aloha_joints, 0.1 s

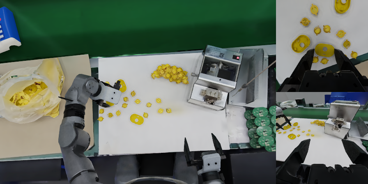R joints 54 -21 13 -42 9 -6 -1, 156 -140 99, 93 16 -33, 16 -99 -1, 82. L joints -61 40 -47 61 10 -28 -79, 302 165 12, -12 -33 -94, -94 33 0, 51. Camera 160 10 851, 20 6 -98, 1 -100 -6
[-1.070, 0.699, -0.818, 1.060, 0.166, -0.486, -1.374, 0.62, 0.939, -0.371, 0.233, -0.738, 0.155, -0.100, -0.018, 1.00]

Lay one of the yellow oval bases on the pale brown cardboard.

[-1.062, 0.700, -0.829, 1.030, 0.176, -0.460, -1.375, 0.54, 0.939, -0.371, 0.233, -0.738, 0.155, -0.100, -0.018, 1.00]
